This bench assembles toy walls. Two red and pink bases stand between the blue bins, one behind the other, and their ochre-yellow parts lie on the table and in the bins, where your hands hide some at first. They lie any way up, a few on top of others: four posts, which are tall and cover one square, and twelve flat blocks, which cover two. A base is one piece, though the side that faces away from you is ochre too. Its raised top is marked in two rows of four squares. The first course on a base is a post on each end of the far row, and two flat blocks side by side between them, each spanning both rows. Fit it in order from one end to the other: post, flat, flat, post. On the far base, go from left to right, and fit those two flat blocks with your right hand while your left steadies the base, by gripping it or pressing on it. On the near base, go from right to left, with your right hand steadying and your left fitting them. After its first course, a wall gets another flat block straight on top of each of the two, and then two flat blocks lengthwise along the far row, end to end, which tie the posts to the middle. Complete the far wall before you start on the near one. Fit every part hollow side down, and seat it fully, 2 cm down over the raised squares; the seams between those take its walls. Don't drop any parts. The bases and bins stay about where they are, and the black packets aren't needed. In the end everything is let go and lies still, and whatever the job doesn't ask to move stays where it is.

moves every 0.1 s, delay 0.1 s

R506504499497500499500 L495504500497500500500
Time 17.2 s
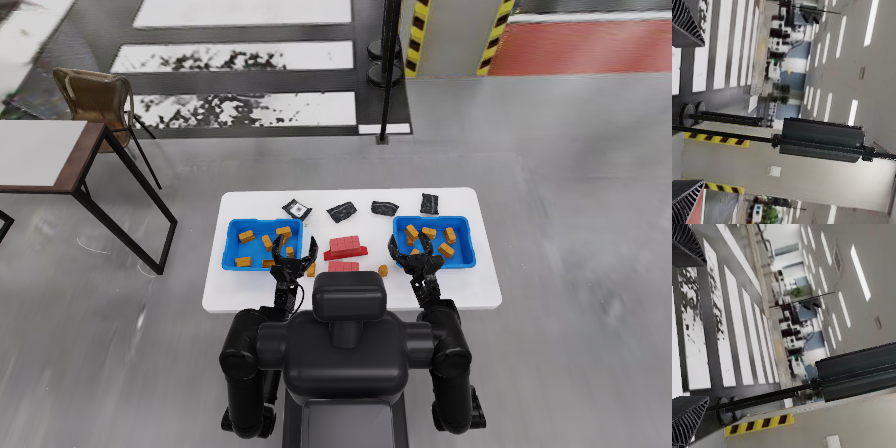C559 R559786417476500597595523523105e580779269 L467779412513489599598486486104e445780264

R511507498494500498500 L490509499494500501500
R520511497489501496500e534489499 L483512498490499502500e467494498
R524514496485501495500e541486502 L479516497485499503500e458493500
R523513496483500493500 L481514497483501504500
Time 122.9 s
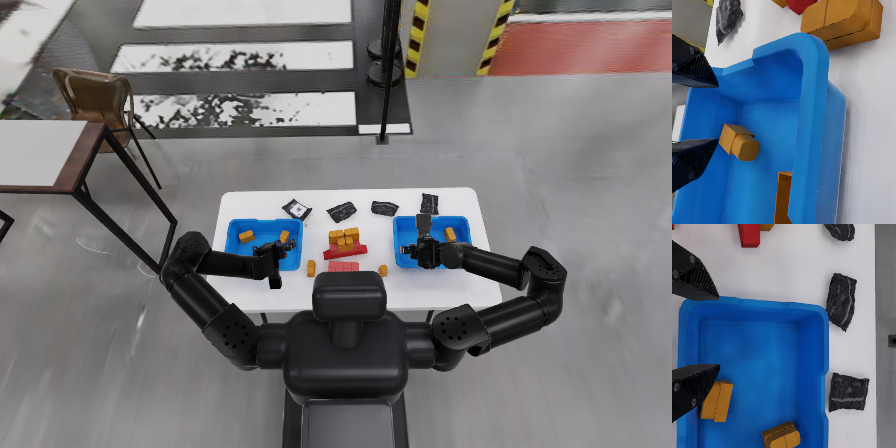C559 R572817412499587550600500502059e630721333 L447837430515572568401516504046e398724350

L477511497508513508500
L482508498504508506500
L486508500503506504500
L490507502504506503500
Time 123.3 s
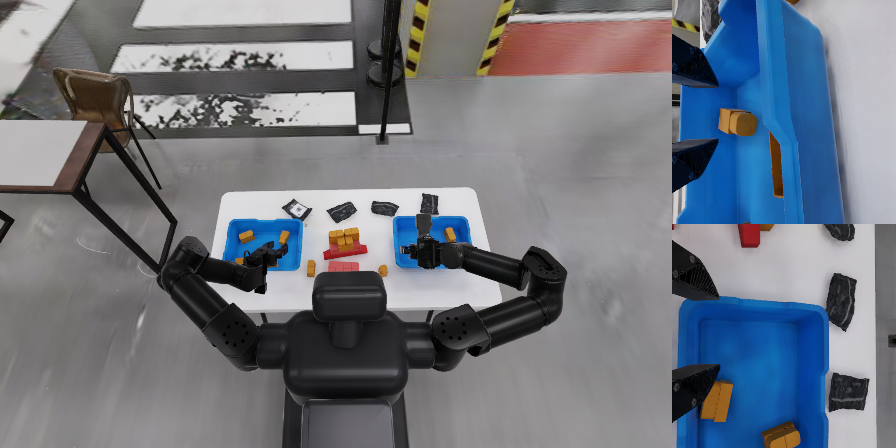C559 R572817412499587550600500502059e630721333 L440841429520567571403506522046e397726349

L488510500503505504500
L492508500503504503500
L494505501502503502500
L497506501
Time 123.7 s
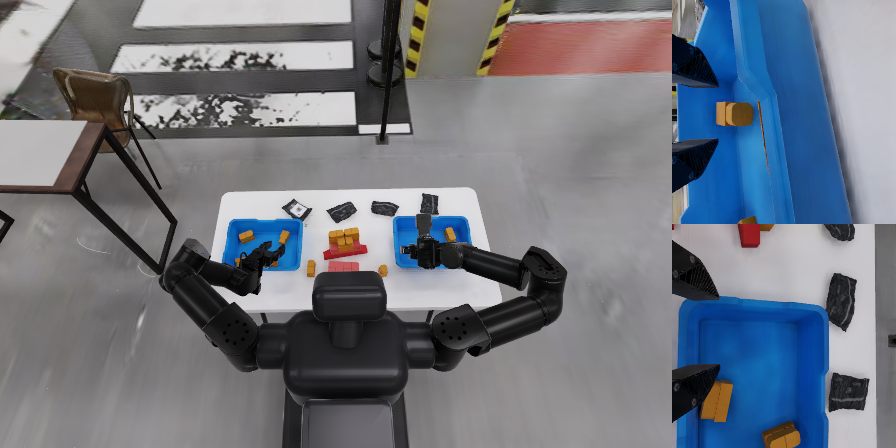C559 R572817412499587550600500502059e630721333 L437843429522564573404501529046e398729349

L499506503
L501507503
L501506504
L501503503
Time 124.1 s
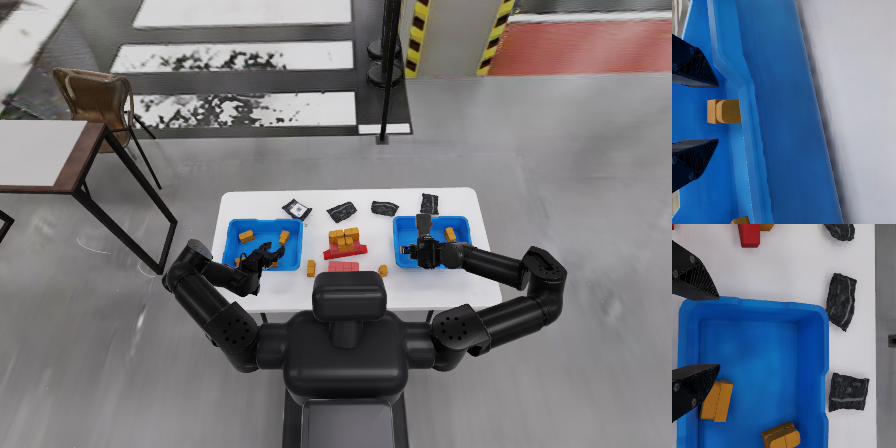C559 R572817412499587550600500502059e630721333 L436847430522565573405500530046e399731349

hold
L500498502
L500498501
L500499501
hold
L502505507
L504510512
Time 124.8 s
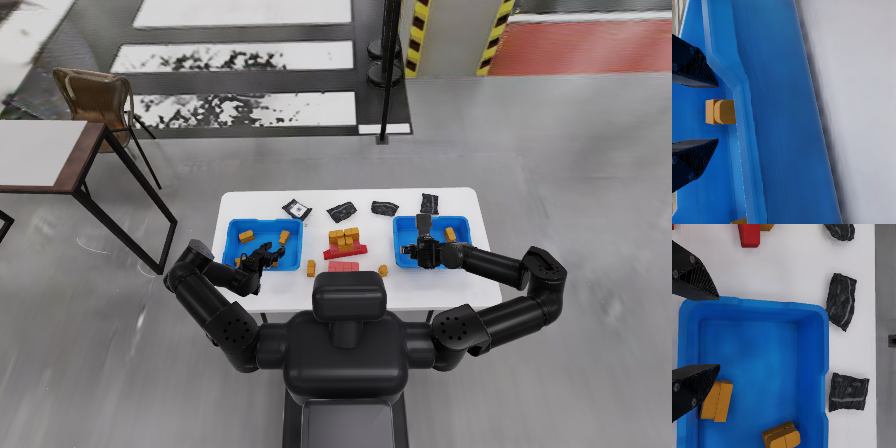C559 R572817412499587550600500502059e630721333 L436847431522565573404500529046e400732350

L506515517
L506519519
L504516516
L502511510
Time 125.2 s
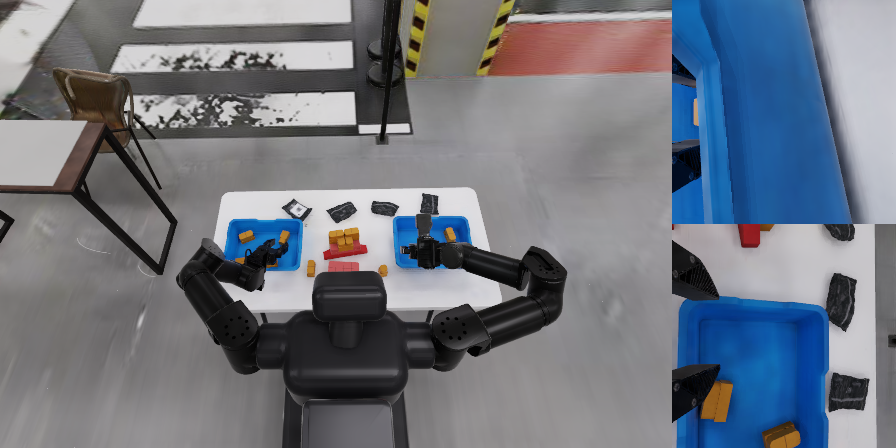C559 R572817412499587550600500502059e630721333 L439853438523564573404500530046e405737353

L500506504500500501460
L501503501500500500460
L500501500500500500464
L499501499500500500476
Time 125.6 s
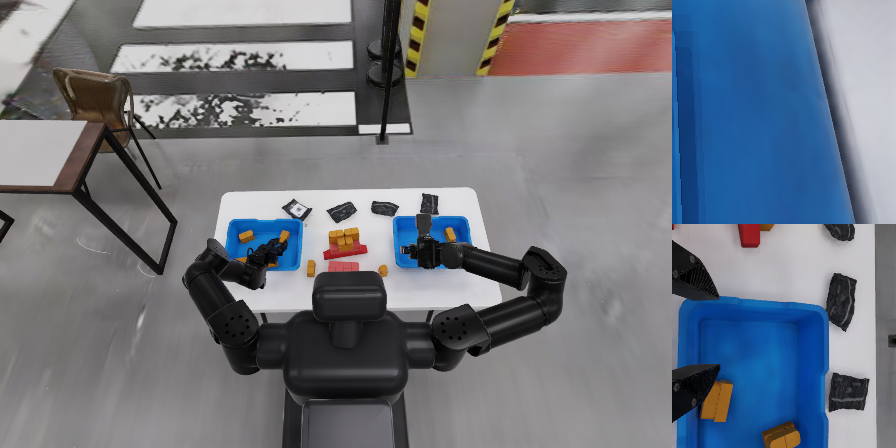C559 R572817412499587550600500502059e630721333 L439855440522564573404500529025e408739353

L500501499500500500476
L500501499500500500476
L499494499
L499486499
L500470501498498499490
L501459501497497498490
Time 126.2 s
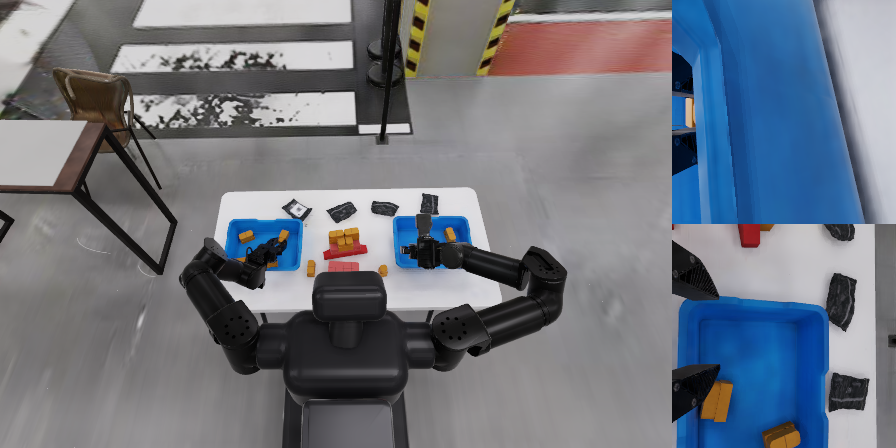C559 R572817412499587550600500502059e630721333 L439850438522566572404501528025e405734353

L503452502494493494490
L504455500489490492490
L512458500489489491490
L518459500490489491490e488476491
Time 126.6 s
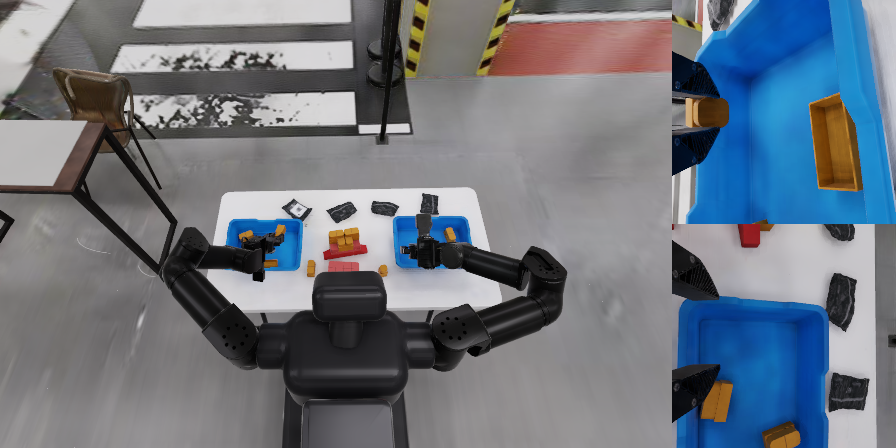C559 R572817412499587550600500502059e630721333 L439836438519572566402511516025e398721351

L522470494489489491490e492484493
L524474495489489490490
L527482493489490491490
L526487493489489492490
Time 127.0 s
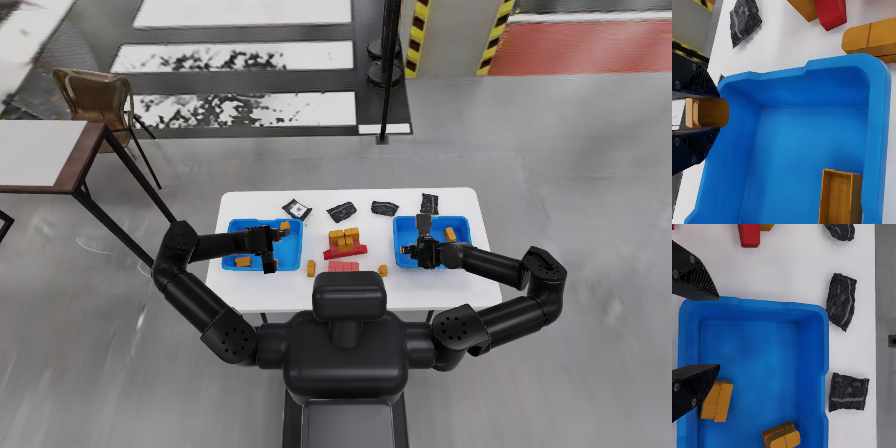C559 R572817412499587550600500502059e630721333 L446825435518581556403525496025e396715350

L528492491489489491490
L528494491489489491490
L526498490488489492490
L526499490488490492490
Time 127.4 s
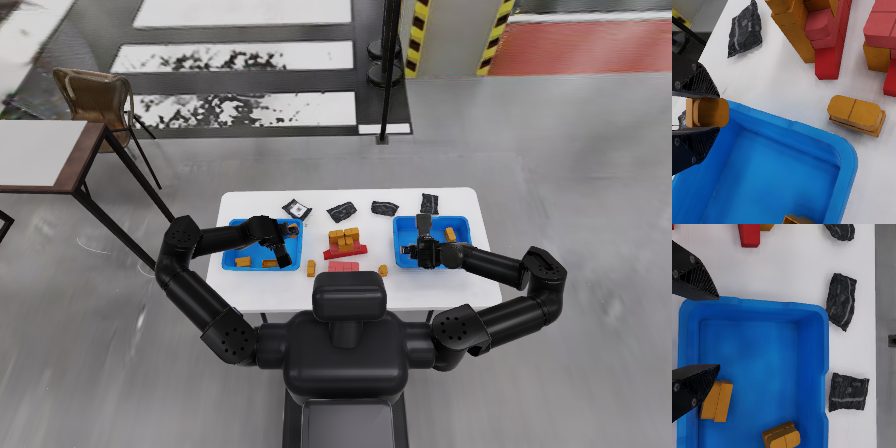C559 R572817412499587550600500502059e630721333 L457823431520587545410534474025e398714352

L524499491489489492490
L523499492489488492490e505510504
L523499491488489491490
L524499492488489491490
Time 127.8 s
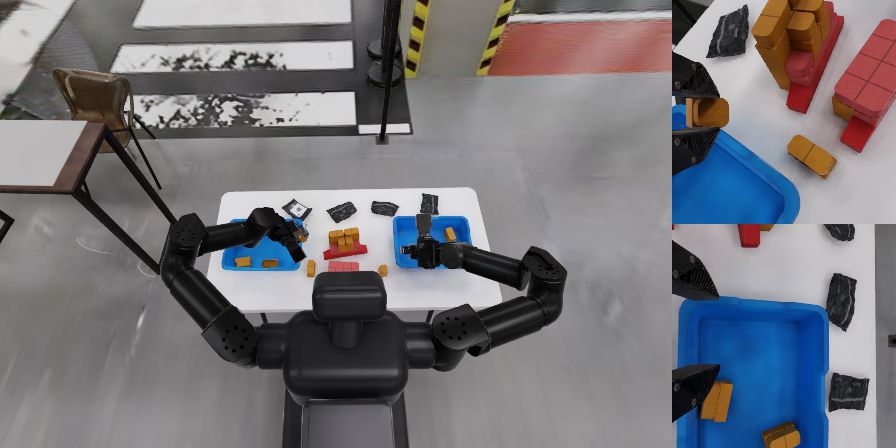C559 R572817412499587550600500502059e630721333 L467823427525591533420538454025e401716354

L523499492488488492490
L523499492488488492490
L523500491488489492490
L523500491489489492490
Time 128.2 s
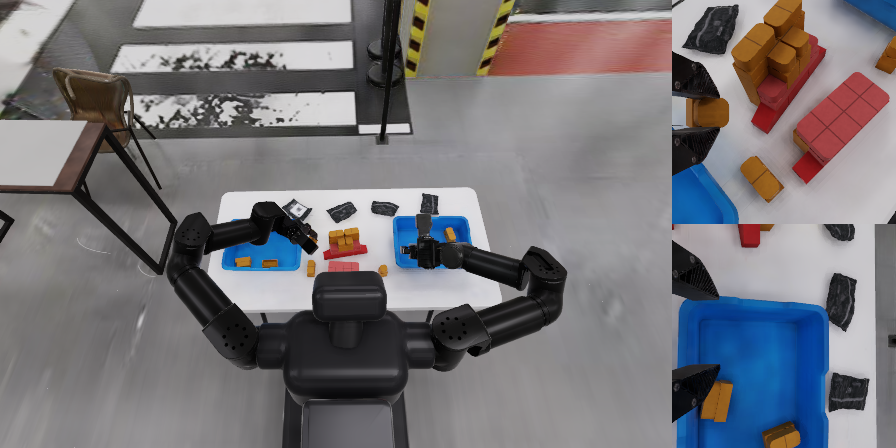C559 R572817412499587550600500502059e630721333 L476822423532593521435537434025e404719356

L523500491489488492490
L523500491488488492490
L525499490488489491490
L525499490488489491490
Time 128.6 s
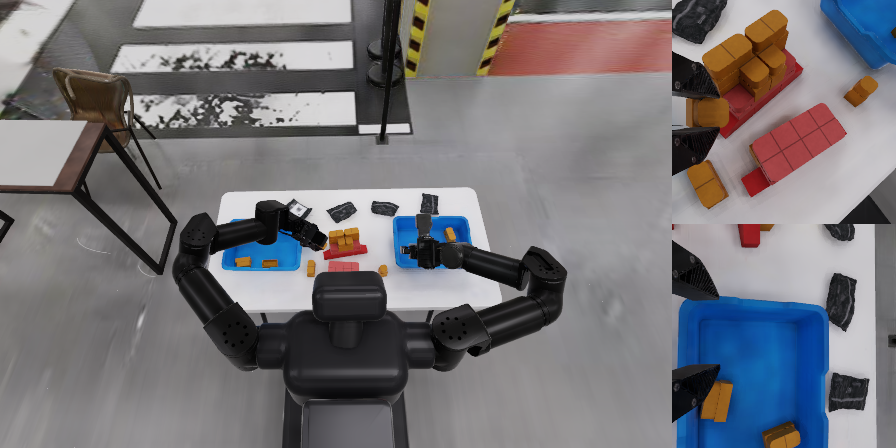C559 R572817412499587550600500502059e630721333 L486822419540591511452532418025e406722358

L525500490488488492490
L526500490488488492490
L528500489488489492490e506517500
L529500488488489492490e507519500
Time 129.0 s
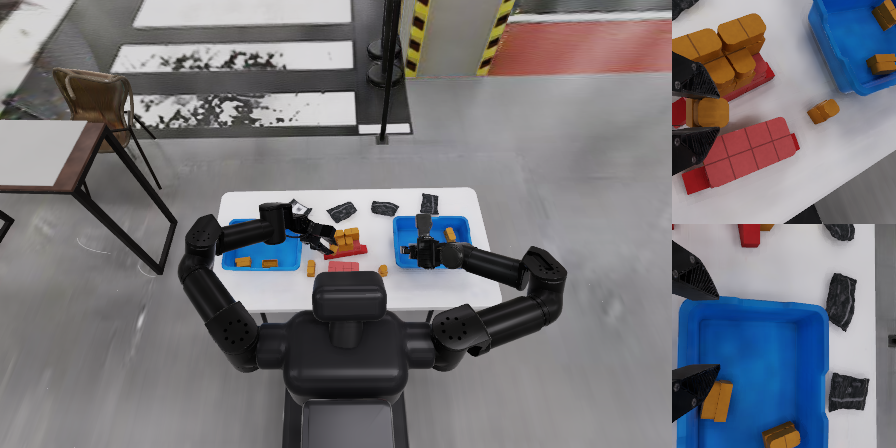C559 R572817412499587550600500502059e630721333 L497822414550586503470521407025e409727359

L532500486488489491490
L530500488490490493490
L522500492493493495490
L518500493495495496490
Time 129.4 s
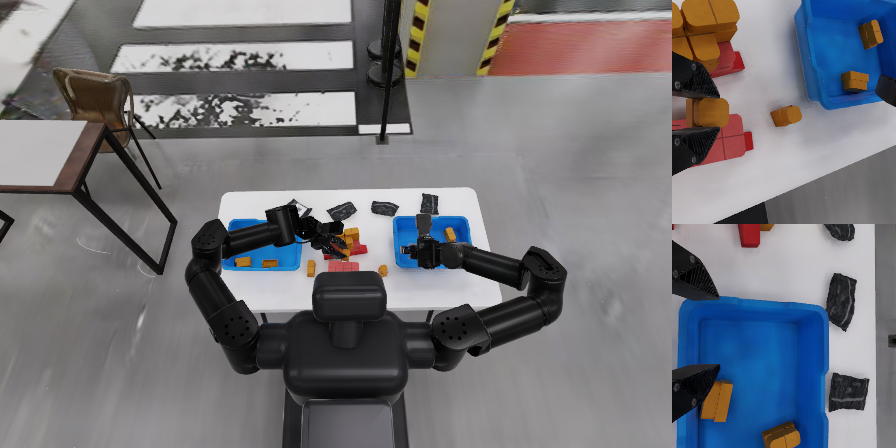C559 R572817412499587550600500502059e630721333 L509822409560580498487507401025e412733359

L515502494496495497490
L514503494496496498490
L511502495497498498490
L509501497498498498490
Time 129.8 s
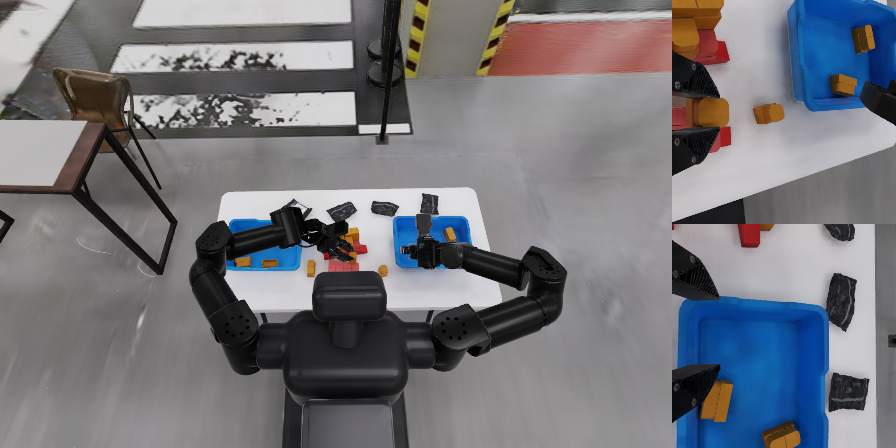C559 R572817412499587550600500502059e630721333 L515823407563578497492502400025e414735360

L506501498498498499490
L505503498
L504505499
L503507499500499499490
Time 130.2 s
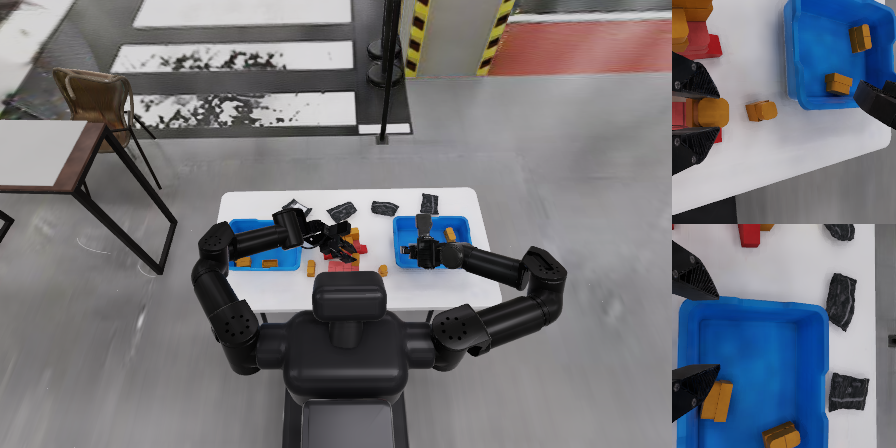C559 R572817412499587550600500502059e630721333 L517824406564577496494500400025e416737360

L502506499
L500504500
hold
hold
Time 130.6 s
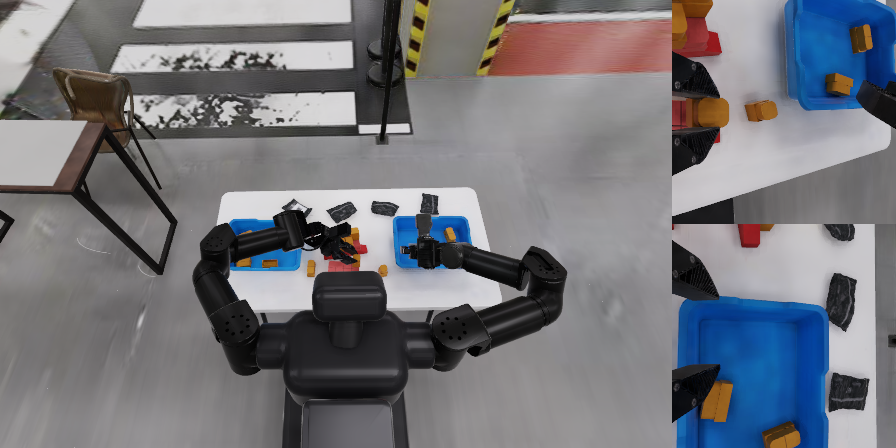C559 R572817412499587550600500502059e630721333 L517825406564576497495500400025e416738360

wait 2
L499503499
L497505499
L496506499
L497507499
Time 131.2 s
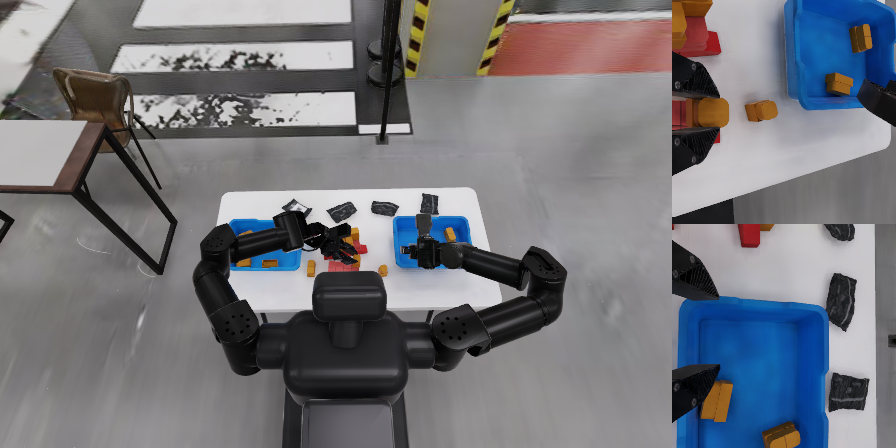C559 R572817412499587550600500502059e630721333 L517826406565576497495501400025e416738359

L498508499
L499507500
L499506500
L500505499
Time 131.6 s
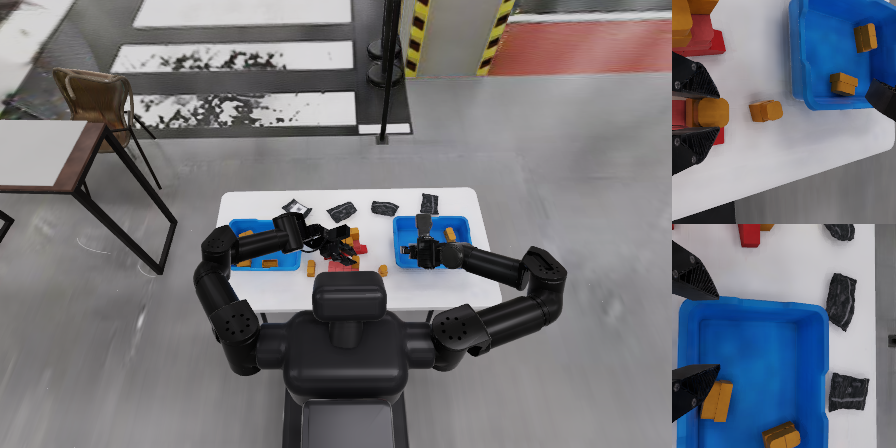C559 R572817412499587550600500502059e630721333 L517828406565576497495501400025e416739359

L499505499
L500505499
L499505500
L500507499
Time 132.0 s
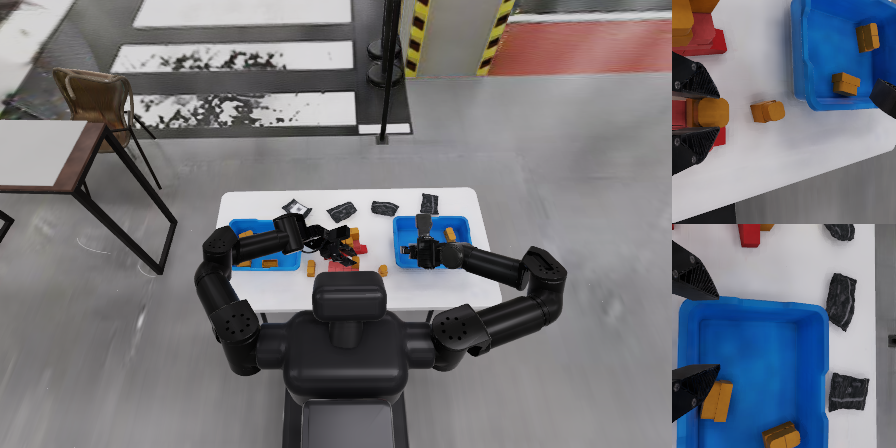C559 R572817412499587550600500502059e630721333 L517830406565576497495501400025e417740359

L499509500
L499508499
L499507499
L498508499
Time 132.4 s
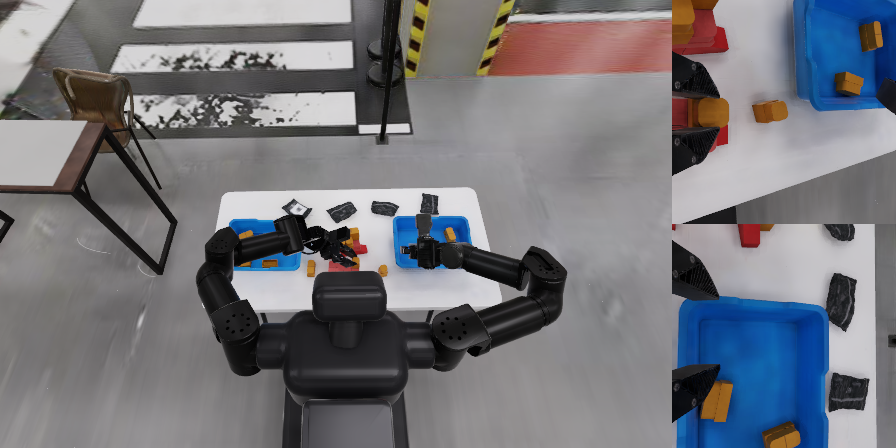C559 R572817412499587550600500502059e630721333 L517832406565576497495501400025e418741359

L498507499
L498504499
L499502499
L499502499
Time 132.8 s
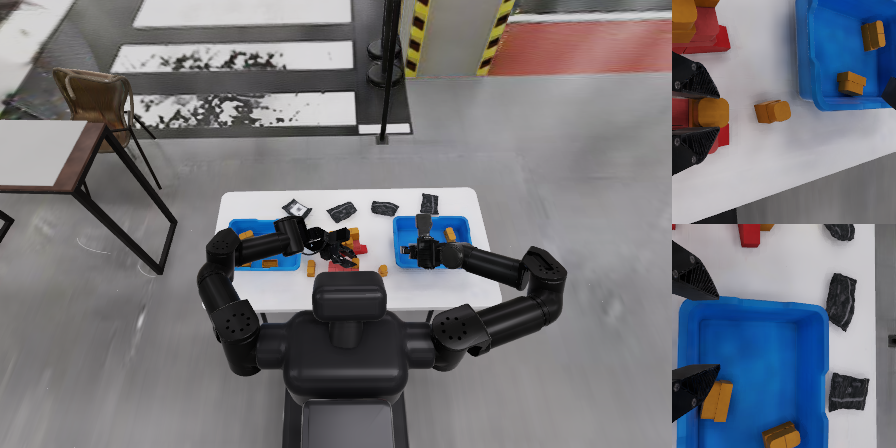C559 R572817412499587550600500502059e630721333 L517834406565576497495501400025e418742359

L499502499
L499502499
L499502499
L499502499
L499502499
R493503498501498501460 L499501500500500500514
R487507496502495501460 L500500500500500500514
R478514491504490502460 L500500500500500500512
R471518489505486504474 L501498501500500499505
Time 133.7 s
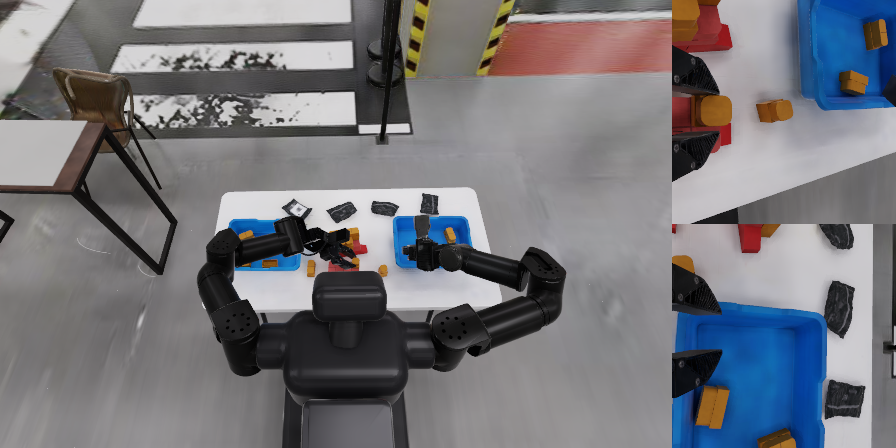C559 R569818412496585553600501507026e630722333 L516834406564576497495501400034e418742359

R470520487505484504485 L501498501
R472518488505483503494 L501498501
R474517488505483504500 L501491501
R477517490506484504500 L501485501
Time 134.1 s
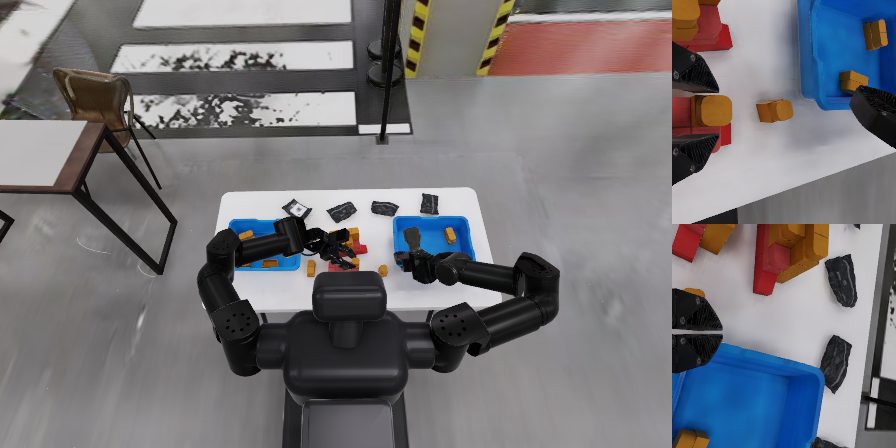C559 R555825408475578557594505534002e630726333 L516834405565576497495500400037e417742359

R479517490506484503500 L487484503501500502500
R478517489505483503500 L474487504501500504500
R481514492505485503500 L465496504501500508540
R484513493505488503500e497513499 L465503502501500510540
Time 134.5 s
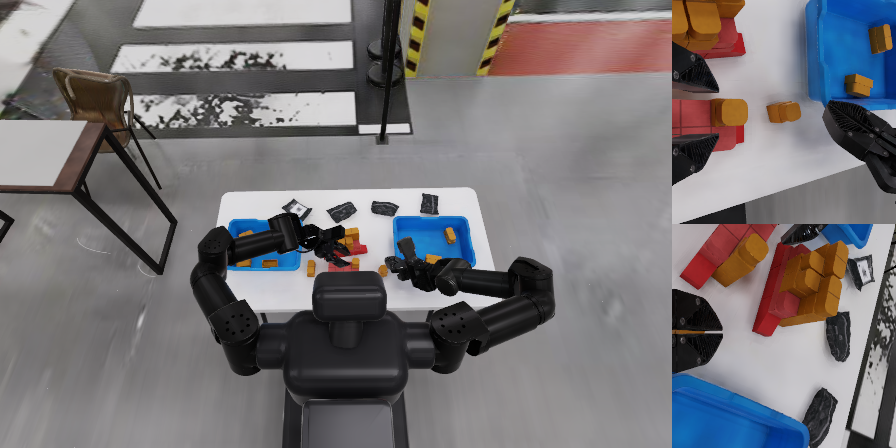C559 R546830405458571557583505555002e629729333 L507831407559580498496500400045e413737358

R486512493504490503500e497512499 L469504502501501510532
R484512493504489503500 L468505503500500512515
R481512494505487503500 L466506503501500514505
R486513493503490502500 L474504502501500511500e498496500
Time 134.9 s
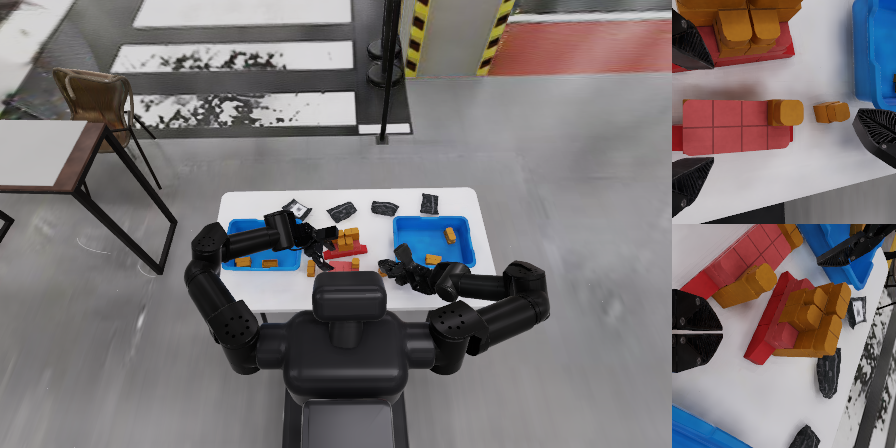C559 R539834403445564553572504569002e627734334 L493834407544590498496500400077e411733358

R485514493503490502500 L474505502500500510500e498498500
R480515493505487502500 L471506502500500512500
R482515492504489502500 L474505502501500511500
R488513494502493501500 L479504502501500508500
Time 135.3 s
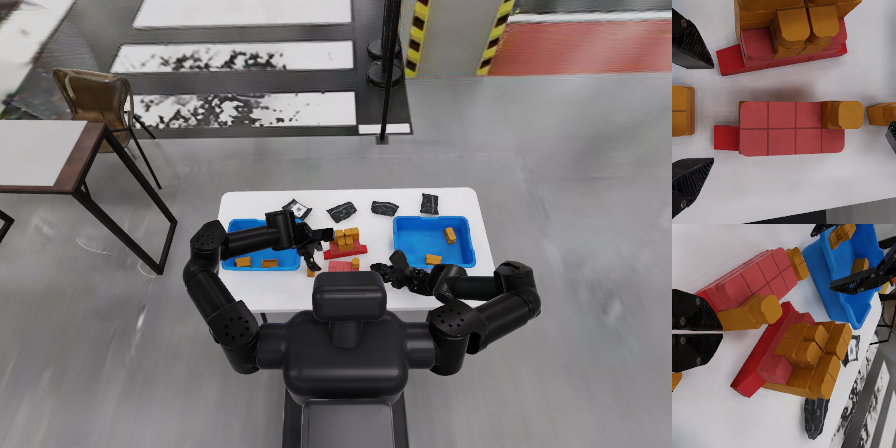C559 R533838401436560548562502579002e623738337 L482837408531595498496500400077e411732359

R491511495501496501500 L481505501500500506500
R491509496501496501500 L482505501500500505500
R493508496501497500500 L485504503501500504500
R494506497501498500500 L487503503501500504500
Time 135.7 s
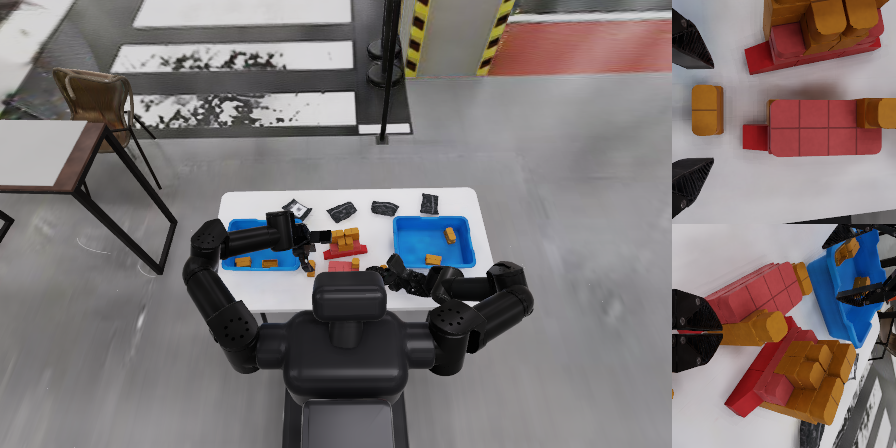C559 R529841399433558546556501583002e621741339 L475839408522597499496500400077e411730359

R495505497501498501500 L490502502500500503500
R497503498 L494501502
R498505498 L496502502
R498506498 L497504501500500501500
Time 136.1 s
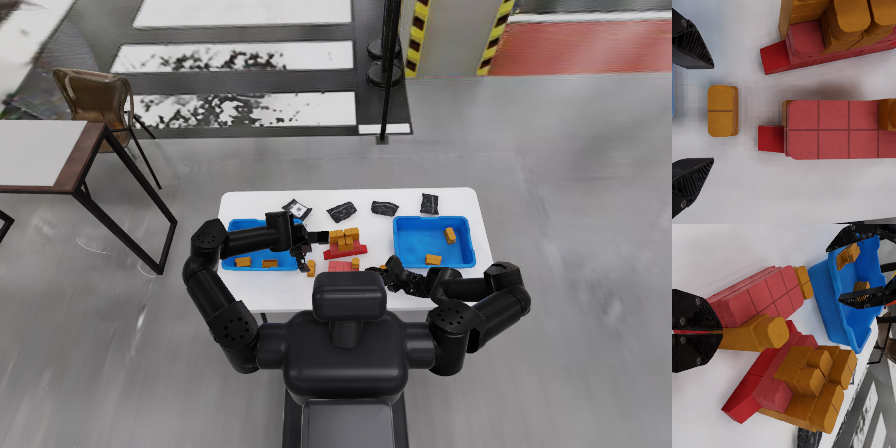C559 R528843399431557545555500584002e619743339 L471840408519598499496500400077e411730359

R498507498 L496506501
R498507498 L496507500
R498505498 L497505500
R498502499 L499502500
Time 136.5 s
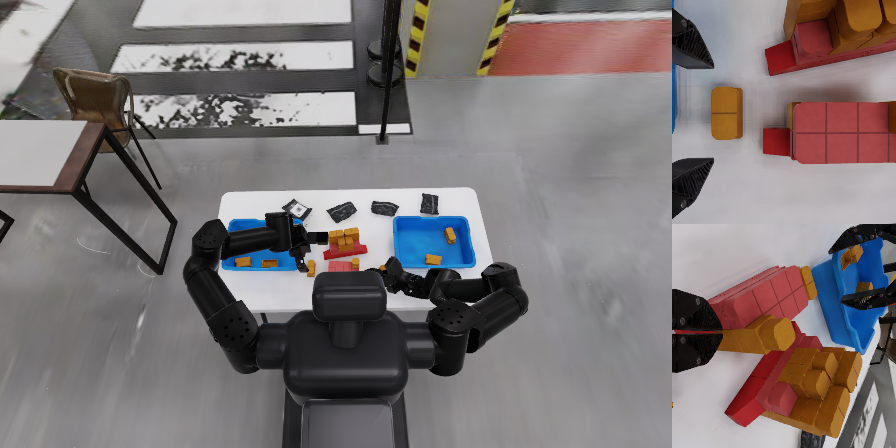C559 R528845399431557545555500584002e618744340 L470842409518598499496500400077e411731359

hold
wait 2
R496504499 L502508500
R493507500 L503516499
R493510500 L505524499
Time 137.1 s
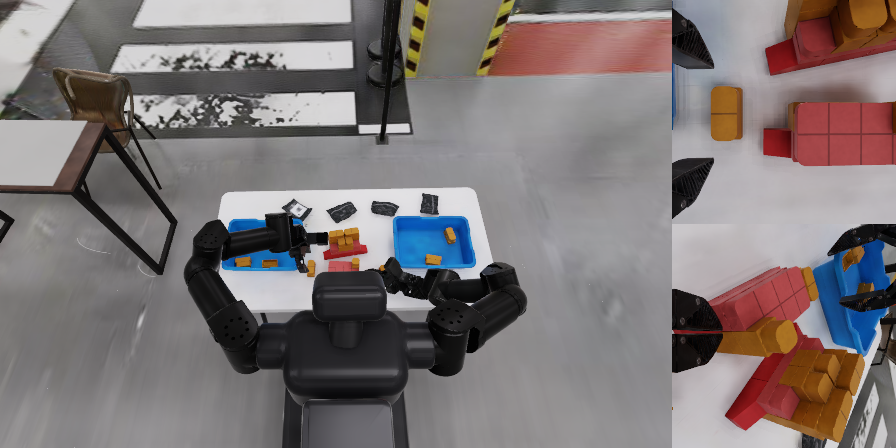C559 R526847398431557544554500584002e617746340 L470845409518598499496500400077e413733359

R494510501 L505528499
R497510501 L504523499
R498510501 L501516499
R500506501 L500507501501499501460
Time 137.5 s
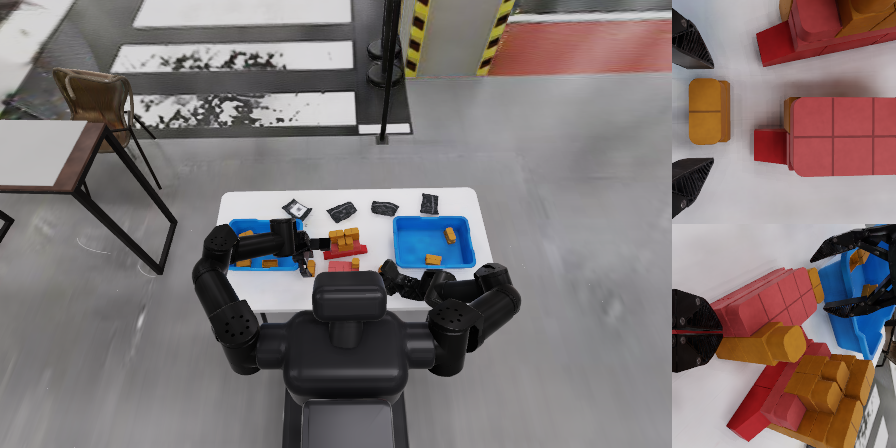C559 R524850399431557545554500584002e615748341 L472854408518598499496499400077e416737360

R501504499 L500503500501500501460
R501504498 L501500500500500500460
R501504498 L502500499500500500460
R501504498 L502500499500500500460
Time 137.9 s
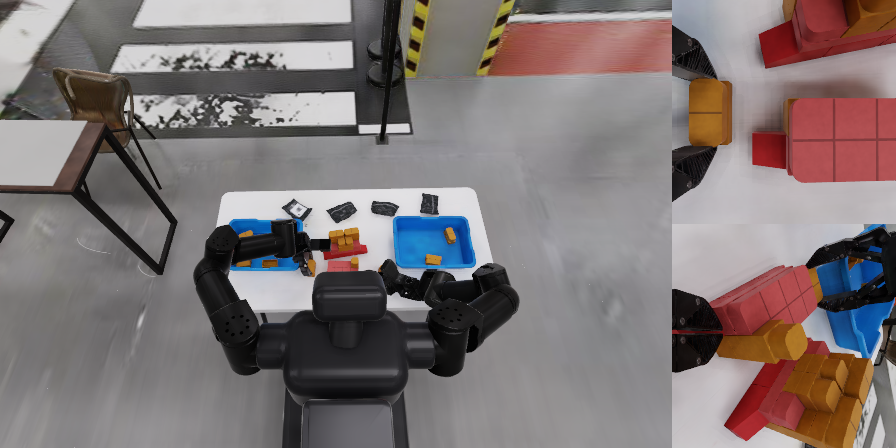C559 R524850399431556545554500584002e614749341 L471855409517599500496500400056e417738360

R501503498 L502500499500500500460
R501503498 L502494500
R501503498 L501487500
R501503498 L501474501
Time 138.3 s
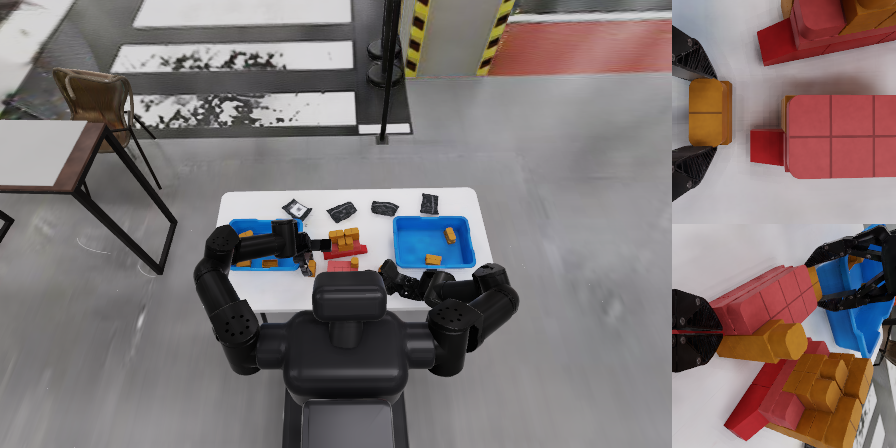C559 R524850399431556545554500584002e614749341 L472853408517599499496500400056e416737360

R501503498 L501464502
R501503498 L504470503
R501503498 L512473502
R501503498 L519472497
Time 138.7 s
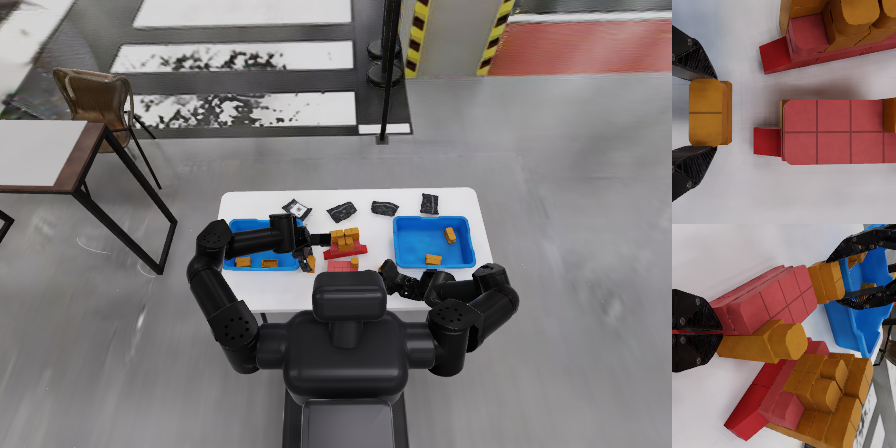C559 R524850399431556545554500584002e614749341 L472843408517599499497500400056e413732360

R501503498 L524468499e502492504
R501503498 L530475498e509498505
R501503498 L536484496
R501503498 L539489493500502499490
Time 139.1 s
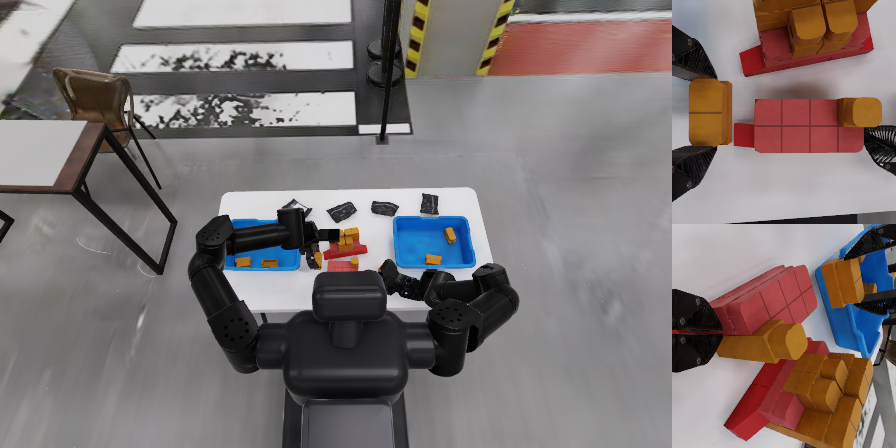C559 R524850399431556545554500584002e614749341 L481833407516599499497500400056e416729362

R501503498 L537491494
R501503498 L535493495
R501503498 L532495495
R501503498 L523496498
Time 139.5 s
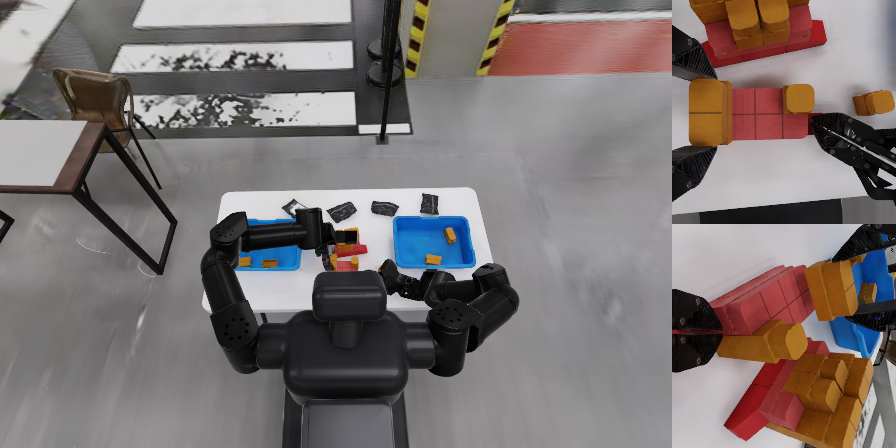C559 R524850399431556545554500584002e614749341 L498830404517599499495500400056e425731366

R501503498 L518498499
R501503498 L515499499
R501503498 L514500498
R501503498 L512500500
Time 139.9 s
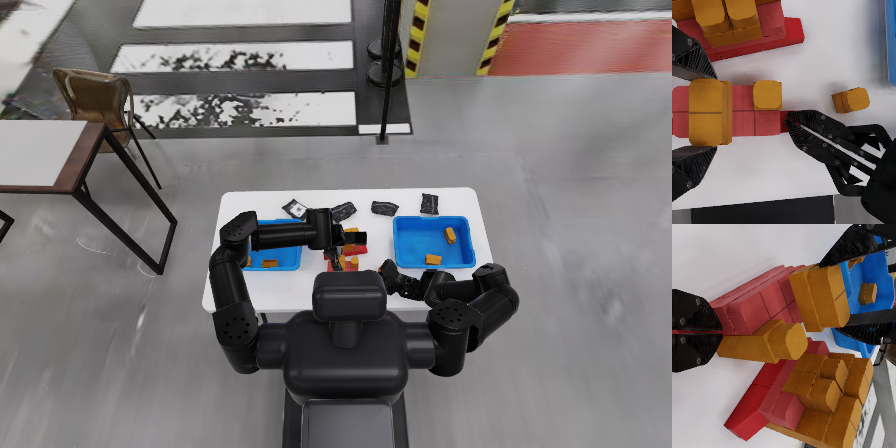C559 R524850399431556545554500584002e614749341 L503830403517599499495500400056e430732367

R501503498 L509500500
R501503498 L507499500
R501503498 L505502501
R501503498 L504504501
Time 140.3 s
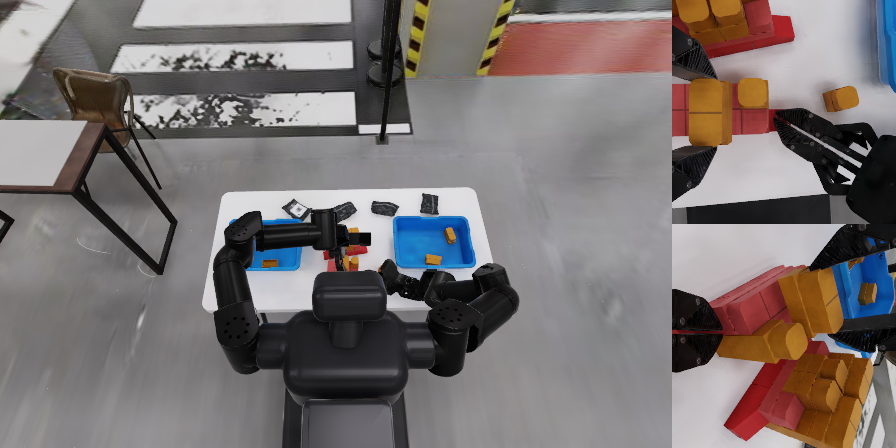C559 R524850399431556545554500584002e614749341 L507830402517599499495500400056e433733368

R501503498 L503506501
R501503498 L502505501
R501503498 L501502501e500506498
R501503498
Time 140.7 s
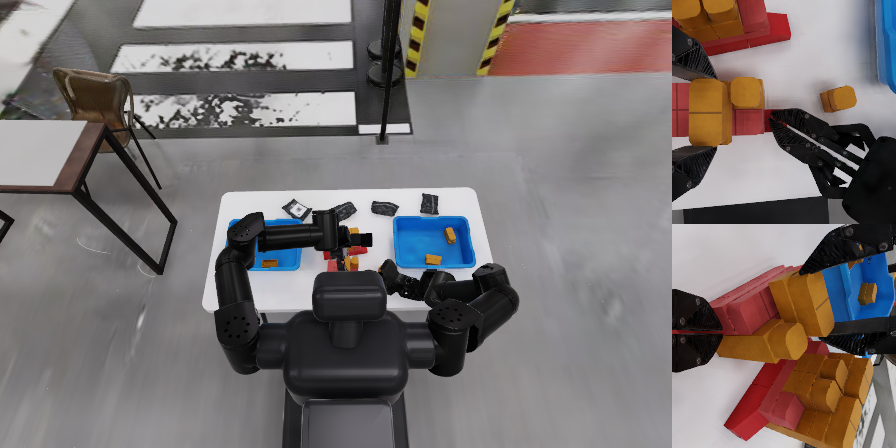C559 R524850399431556545554500584002e614749341 L508833403517599500495500400056e434734368

R501503498
R501503498
R501503498
R501503498
R501503498
R501503498
R501503498
R501503498 L500503500
R501503498 L500506501500499500490
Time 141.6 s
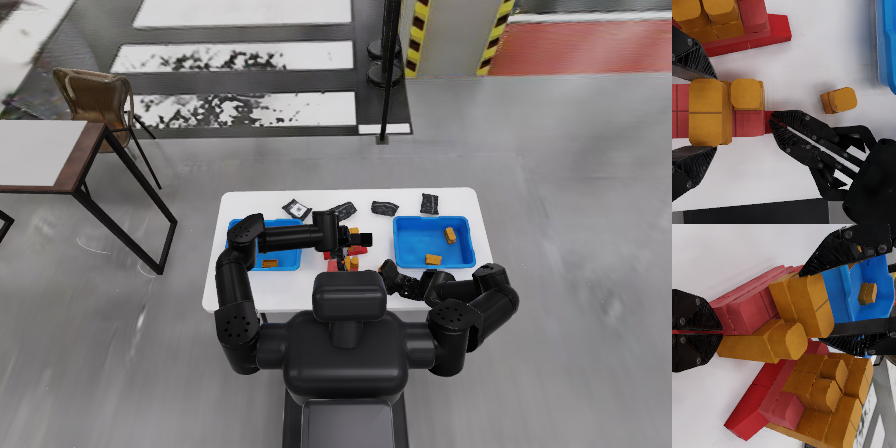C559 R524850399431556545554500584002e614749341 L508832402517599499495500400056e434736367

R501503498 L500507500
R501503498 L500506501
R501503498 L501505501
R501503498 L500505501
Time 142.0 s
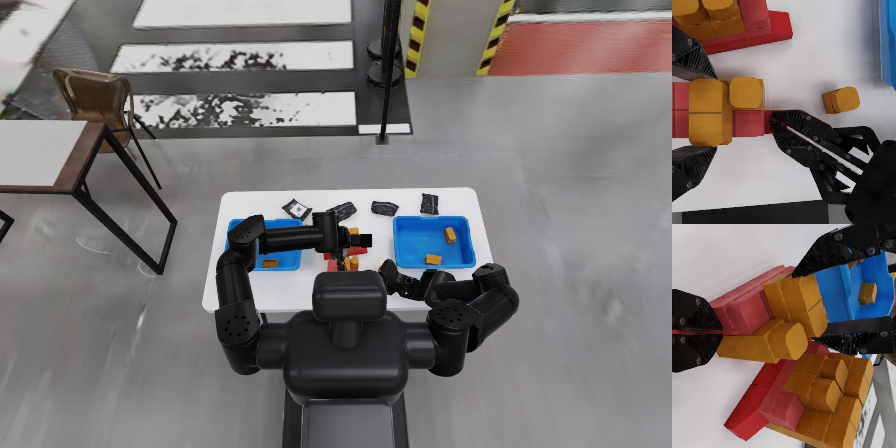C559 R524850399431556545554500584002e614749341 L508834402517598499496500400056e435737367

R501503498 L500506500
R501503498 L499506500
R501503498 L500506500
R501503498 L500506501
